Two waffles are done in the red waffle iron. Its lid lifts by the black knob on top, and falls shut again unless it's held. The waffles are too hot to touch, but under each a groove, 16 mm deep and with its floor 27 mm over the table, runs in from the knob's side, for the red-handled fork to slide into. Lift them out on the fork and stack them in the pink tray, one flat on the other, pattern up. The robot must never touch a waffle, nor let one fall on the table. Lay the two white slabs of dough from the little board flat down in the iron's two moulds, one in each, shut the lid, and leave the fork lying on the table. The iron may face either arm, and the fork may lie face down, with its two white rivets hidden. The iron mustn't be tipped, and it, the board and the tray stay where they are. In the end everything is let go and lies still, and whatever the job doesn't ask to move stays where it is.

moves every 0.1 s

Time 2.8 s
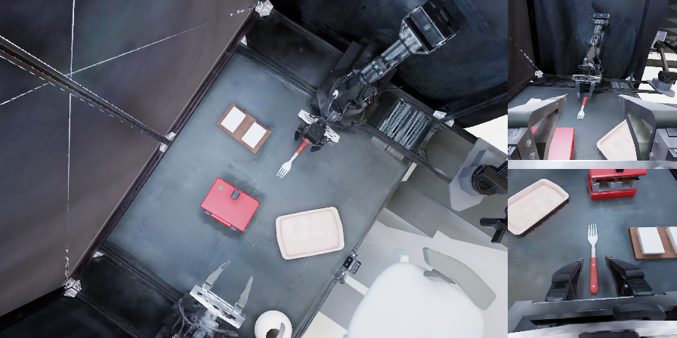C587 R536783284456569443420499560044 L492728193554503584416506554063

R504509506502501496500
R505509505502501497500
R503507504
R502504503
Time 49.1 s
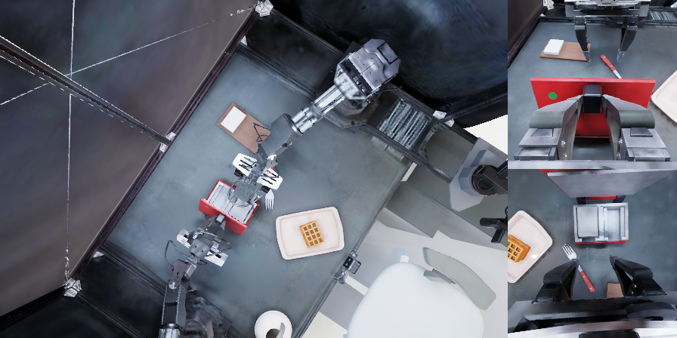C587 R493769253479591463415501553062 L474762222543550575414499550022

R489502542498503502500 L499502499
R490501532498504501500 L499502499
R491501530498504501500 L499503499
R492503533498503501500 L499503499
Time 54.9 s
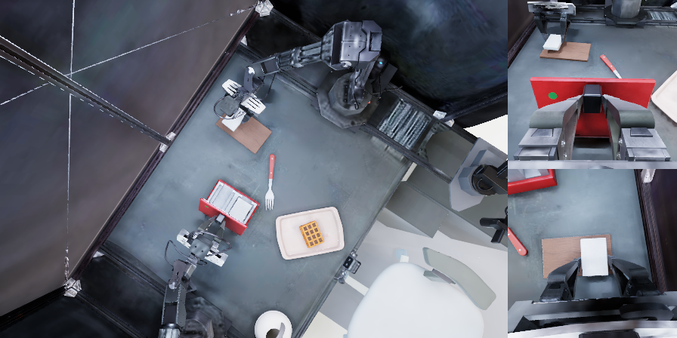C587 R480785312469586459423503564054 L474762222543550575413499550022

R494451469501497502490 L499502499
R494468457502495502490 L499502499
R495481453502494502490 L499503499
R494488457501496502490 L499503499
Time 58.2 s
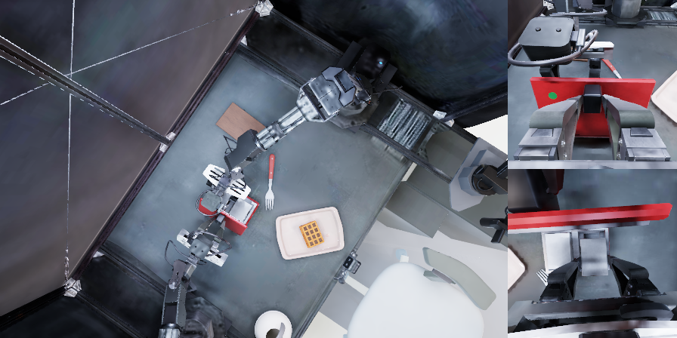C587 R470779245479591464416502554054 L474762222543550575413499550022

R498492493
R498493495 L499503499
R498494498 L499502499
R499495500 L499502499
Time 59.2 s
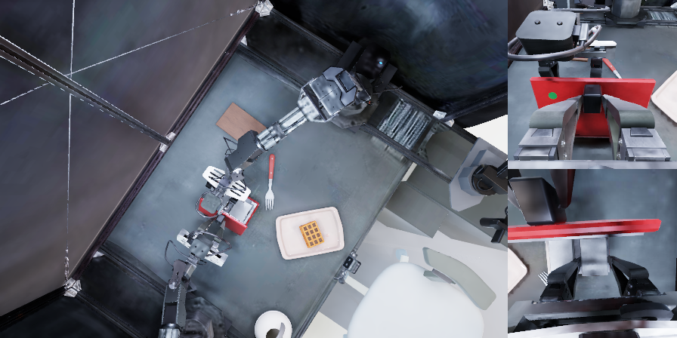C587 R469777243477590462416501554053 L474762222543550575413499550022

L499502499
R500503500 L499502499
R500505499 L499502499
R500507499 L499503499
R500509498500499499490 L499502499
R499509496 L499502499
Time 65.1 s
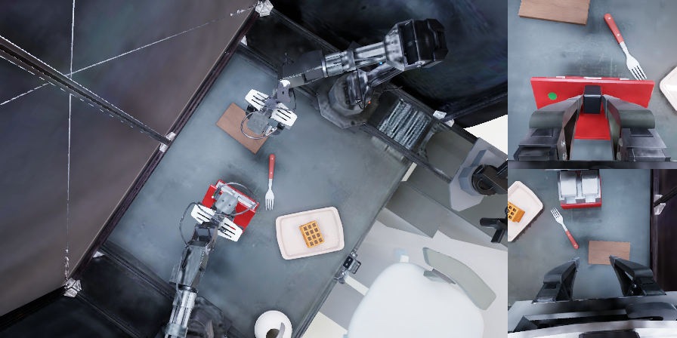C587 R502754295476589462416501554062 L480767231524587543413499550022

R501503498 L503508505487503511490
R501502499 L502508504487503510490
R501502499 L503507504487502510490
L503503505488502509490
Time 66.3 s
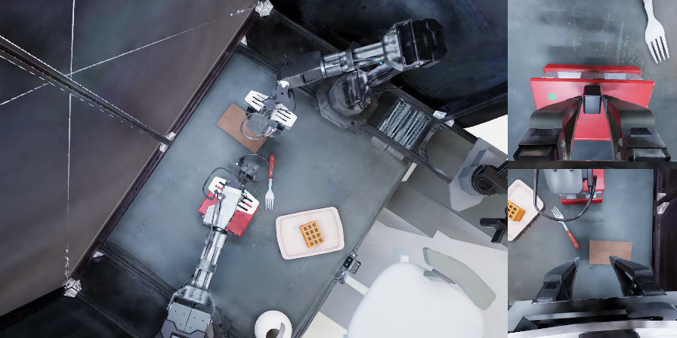C587 R502754294477589461416502554062 L482778234494600493414499552022

L503496508498502503490
L503496507
L503496507502502501490
L503495507504501500522
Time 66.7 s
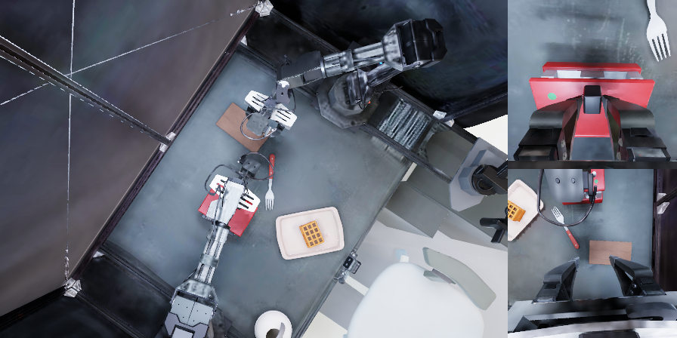C587 R502754294477589461416502554062 L482778234492599488414499552024

L503495507504501500522
L503493506504502500518
L502487506504502500500
L502488505504502499500
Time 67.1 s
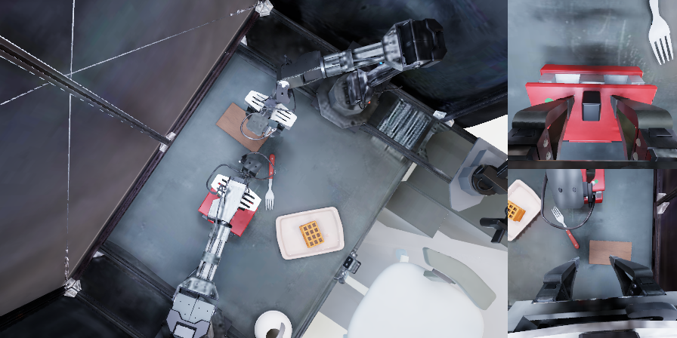C587 R502754294477589461416502554062 L482780234491599488414499552043

L502488505504502499500
L502488505504502499500
L502489504503501499500
L501489503503501499500
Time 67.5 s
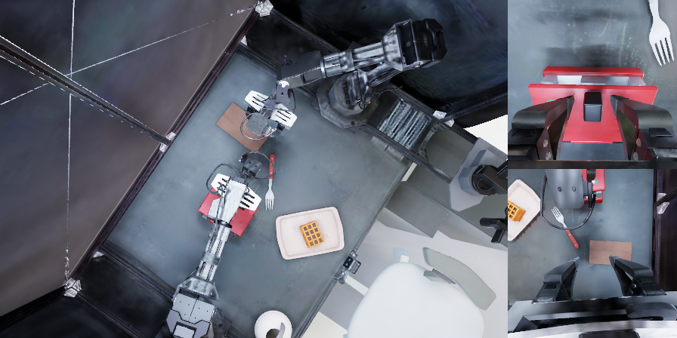C587 R502754294477589461416502554062 L482780235491599489415498552043

L499475500
L497464496
L497465495
L495466491
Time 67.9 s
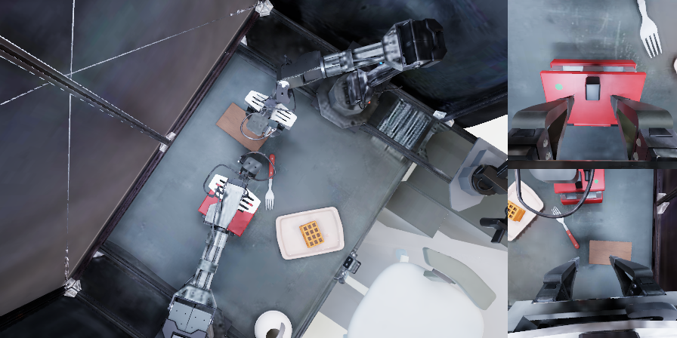C587 R502754294477589461416502554062 L482770234492599492415497553043

L493468489
L492470488
L494481492
L494485493
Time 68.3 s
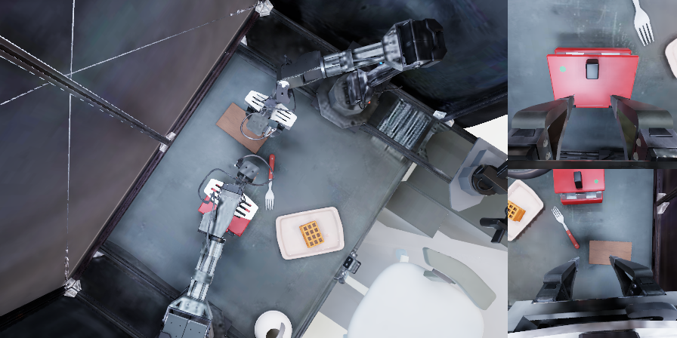C587 R502754294477589461416502554062 L480760231492599492415497553043

L494488492
L494487492
L494490492
L494494493
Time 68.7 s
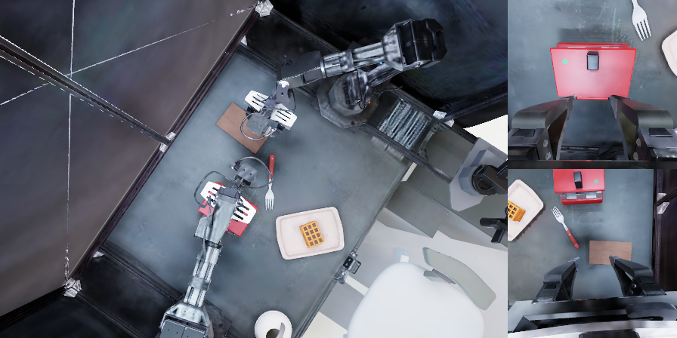C587 R502754294477589461416502554062 L479755229493599493415497553043

L495495493
L495497493
L495497493
L495497493
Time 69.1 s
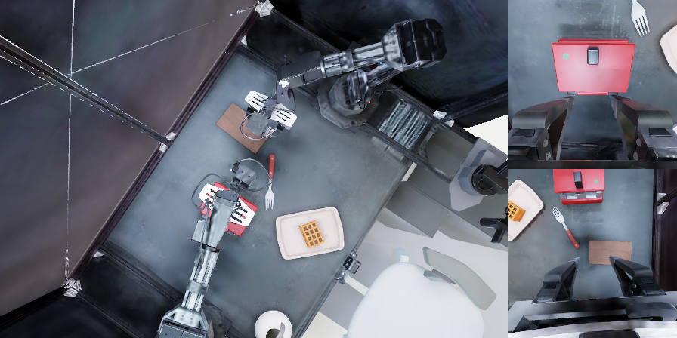C587 R502754294477589461416502554062 L478753227493600493415497553043

L496499494
L497501496
L497504497
L498504498
L498504498
L498504498
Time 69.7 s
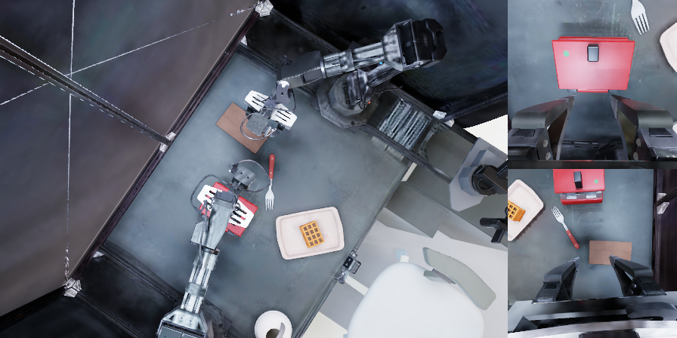C587 R502754294477589461416502554062 L477752227492599493415497553043

L499504498
L499503499
hold
hold
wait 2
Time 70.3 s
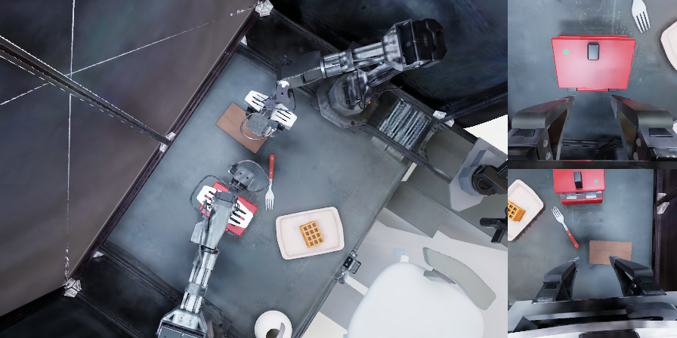C587 R502754294477589461416502554062 L477752226492599492415497553043

L496512493506500497490
L492522487512500493490
L489525483518500489494
L487527481519500488500
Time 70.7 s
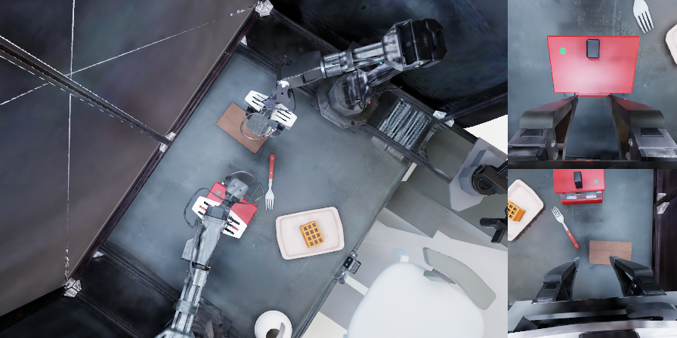C587 R502754294477589461416502554062 L474760221500600506415497553034

L492518487513499492500
L492520487513499492500
L492526483515500490500
L494520488512499492500
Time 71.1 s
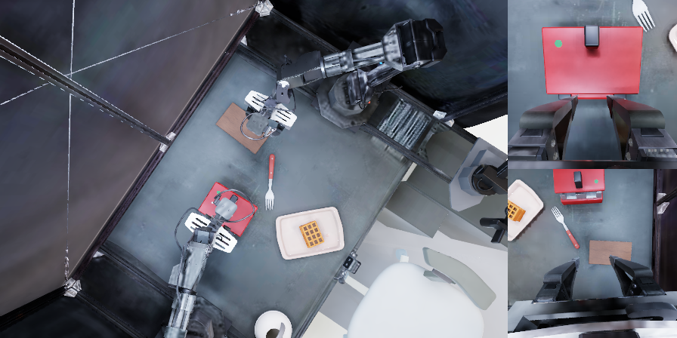C587 R502754294477589461416502554062 L470769216511597523415497553034

L491521488513498492500
L491527483515499490500
L493521488511499492500
L492518490509497493500
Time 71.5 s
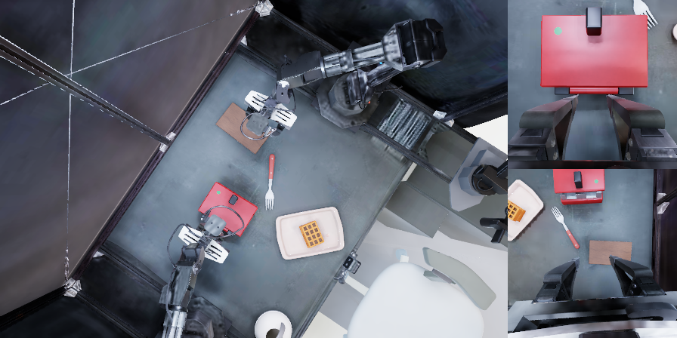C587 R502754294477589461416502554062 L467776212520591537415497553034

L494519489509498493500
L494519488509498493500
L493517491508497493500
L495517492506497494500
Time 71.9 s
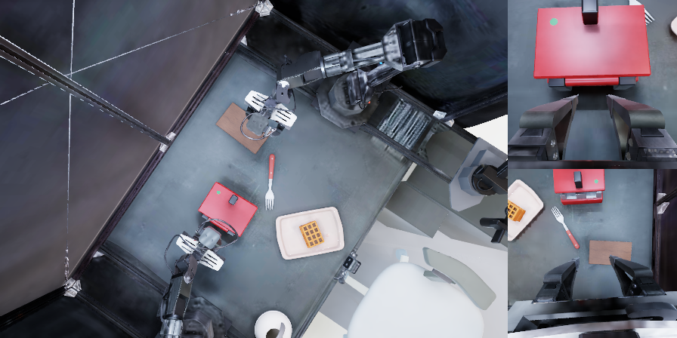C587 R502754294477589461416502554062 L466782208527584548416496554034

L496516493504496494500
L498516494503496495500
L498517495502496495500
L499519497501497495500
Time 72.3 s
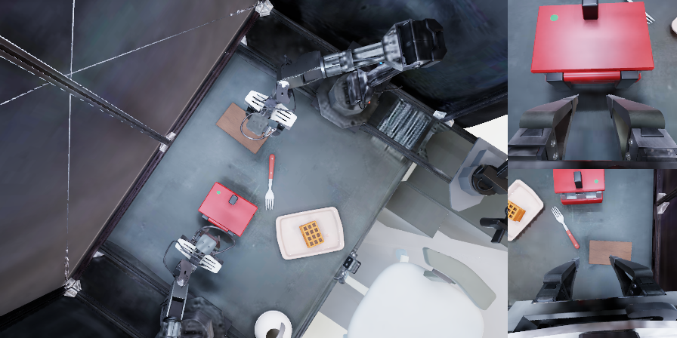C587 R502754294477589461416502554062 L465785208530578555416495554034

L500521497500497495500
L503523500499497496500
L505524502498497496500
L505520501498497497500
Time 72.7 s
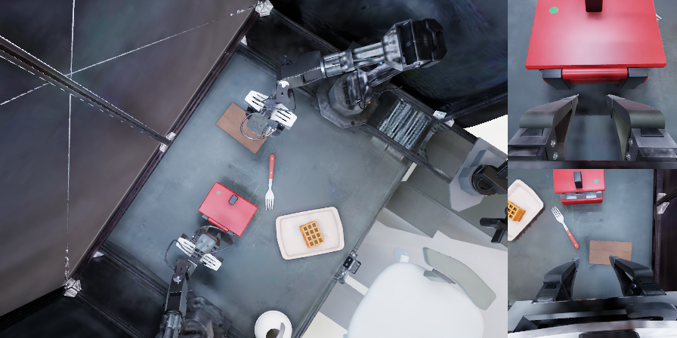C587 R502754294477589461416502554062 L465790209531576558415495552034

L506518501497498497500
L507517500497499497500
L508515501497500498500
L507513502498500498500
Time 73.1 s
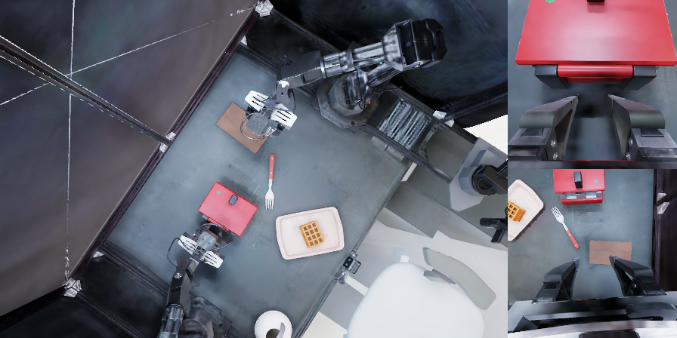C587 R502754294477589461416502554062 L466794210531576557414497551034

L508512503
L507511504
L507511503
L507509501
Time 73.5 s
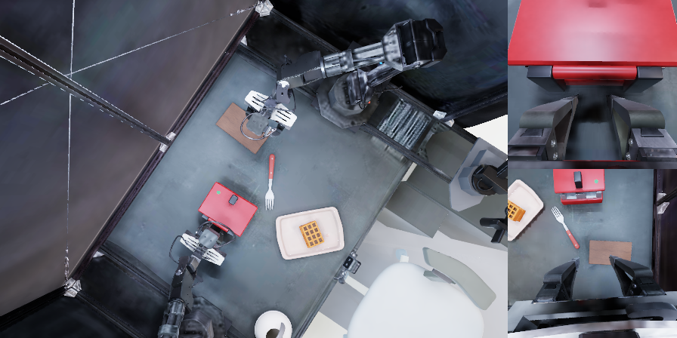C587 R502754294477589461416502554062 L467797211531576557414497551034

L505506501
L505504500
L505504500
L505503500
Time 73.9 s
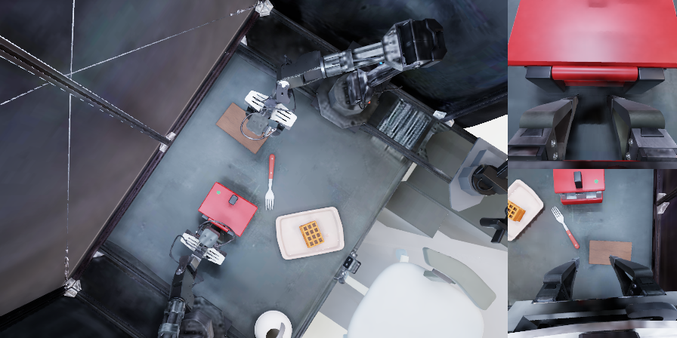C587 R502754294477589461416502554062 L467797212532576557414497551034

L505503500
L503503499
L502502499
hold
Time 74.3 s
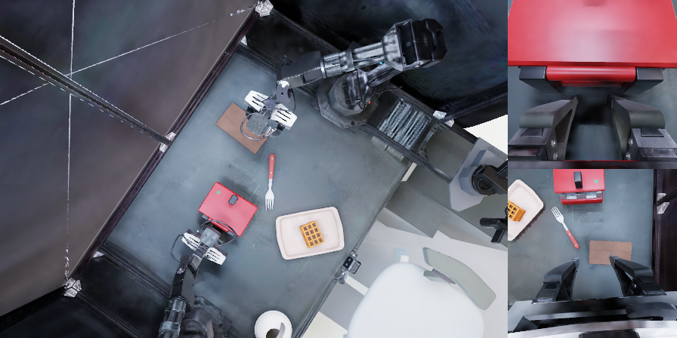C587 R502754294477589461416502554062 L468798212532576556414498552034

hold
hold
hold
L502500503
L503500507
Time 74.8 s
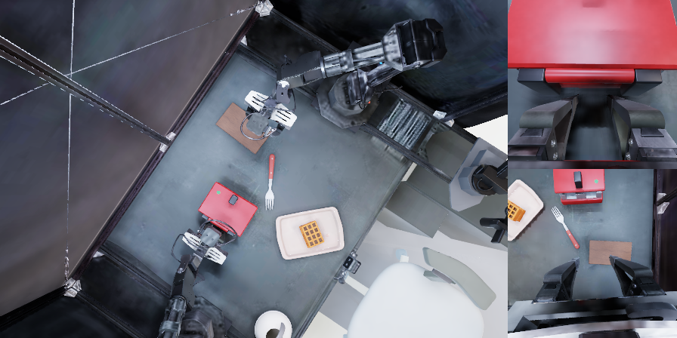C587 R502754294477589461416502554062 L468798212533576556415498552034

L505501509
L504501510
L505500510
L505500510499499500500
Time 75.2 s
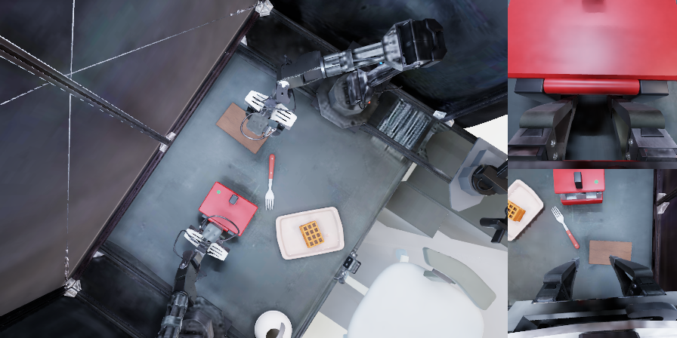C587 R502754294477589461416502554062 L470799214532576556414499552034

L507498512
L507497512
L505497508
L504498505
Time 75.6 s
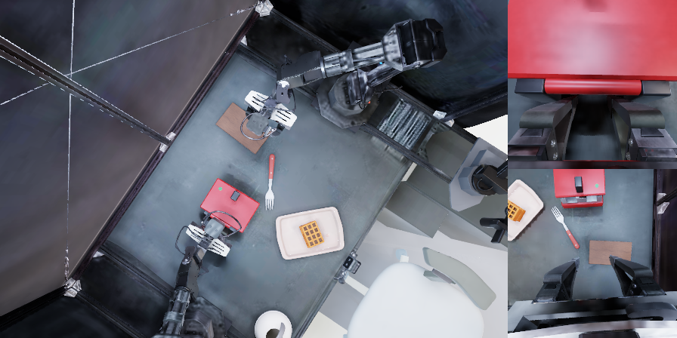C587 R502754294477589461416502554062 L471799217532577555414499551034

L497491495
L493483487
L489475483502500500529
L486475481501500501529
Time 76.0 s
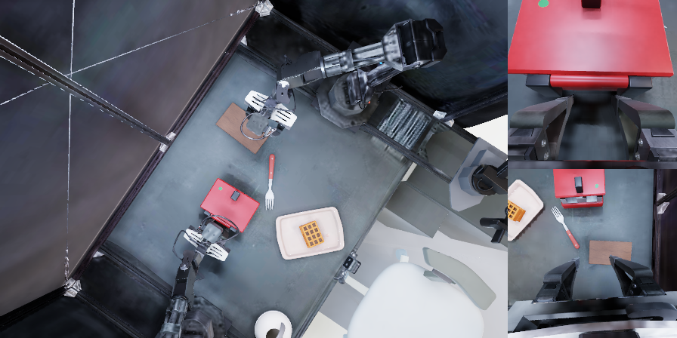C587 R502754294477589461416502554062 L471794215533576556414500551045

L487475483501500502517
L489475485
L490474486
L490473487
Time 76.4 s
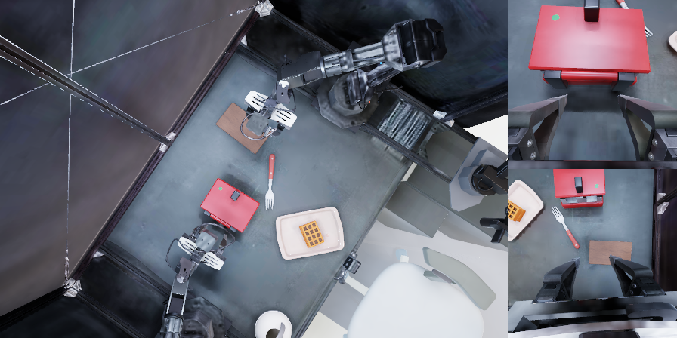C587 R502754294477589461416502554062 L468783210533576556413501550062

L488467485
L487462483
L489473490
L492487497501501503500
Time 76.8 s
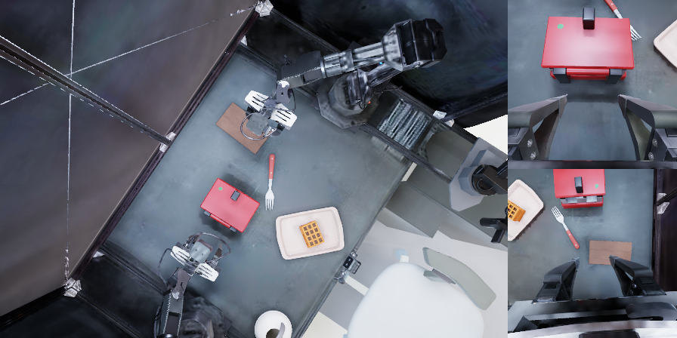C587 R502754294477589461416502554062 L465773204533577555414500552062

L495496501
L496497503
L496498503
L496498504
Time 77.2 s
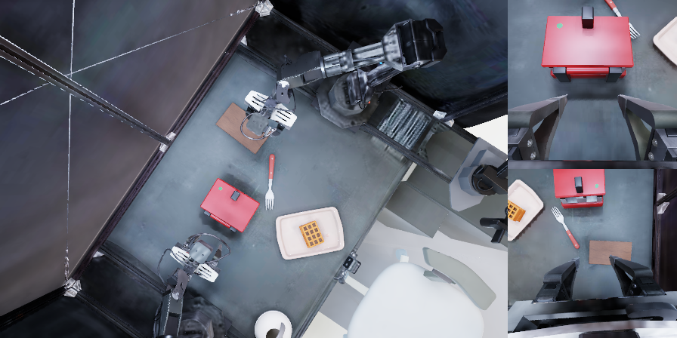C587 R502754294477589461416502554062 L465773204533577555415499552062

L496498503
L497499502
hold
hold
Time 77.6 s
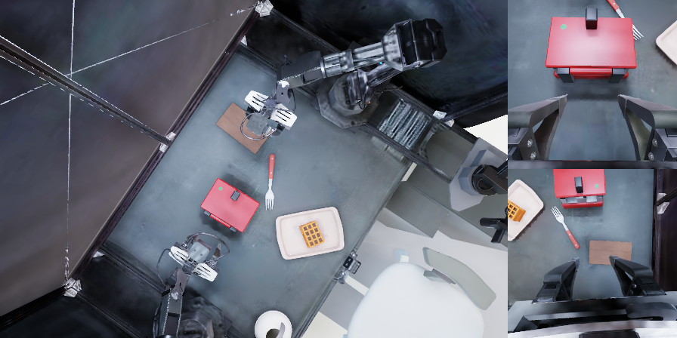C587 R502754294477589461416502554062 L464773205532577555414499551062

hold
hold
hold
hold
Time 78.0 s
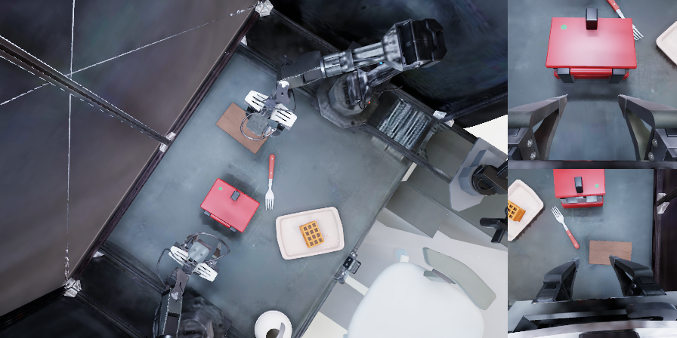C587 R502754294477589461416502554062 L464773205532577555414499551062

hold
hold
hold
hold
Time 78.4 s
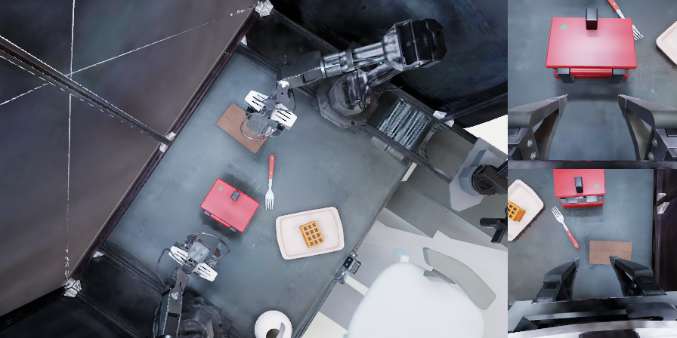C587 R502754294477589461416502554062 L464773205532577555414499551062

hold
hold
hold
hold
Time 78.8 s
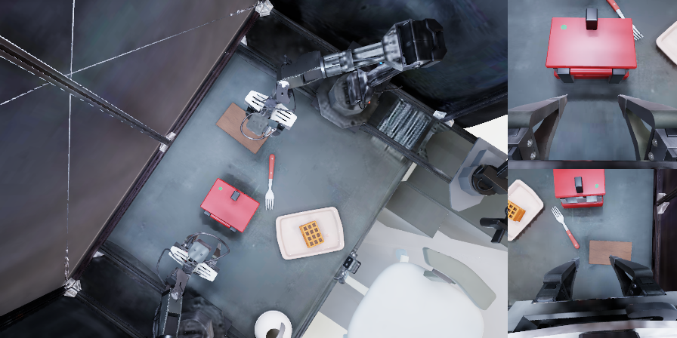C587 R502754294477589461416502554062 L464773205532577555414499551062

done
